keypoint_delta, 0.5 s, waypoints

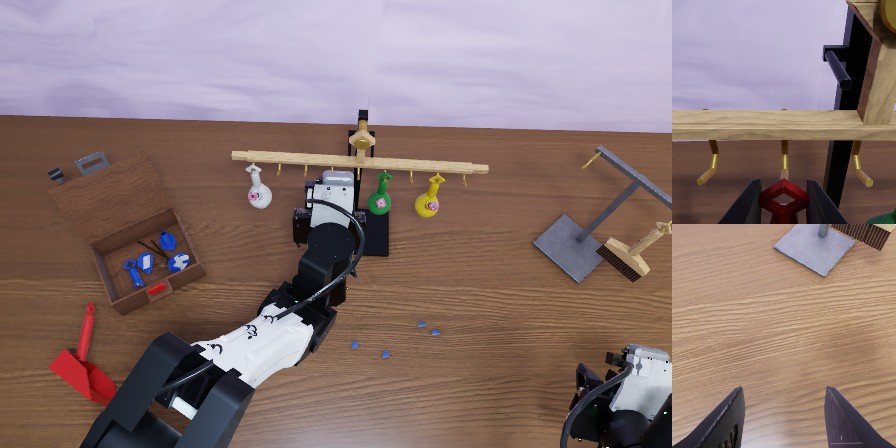R 360 665 132, 16 62 77, 98 0 -21, 38. L 5 639 411, 4 13 99, 100 2 -5, 24. Camera 849, 2 88 47, 100 -2 0

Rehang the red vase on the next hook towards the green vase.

R500501499496499502505499500 L499501506496498500508498500
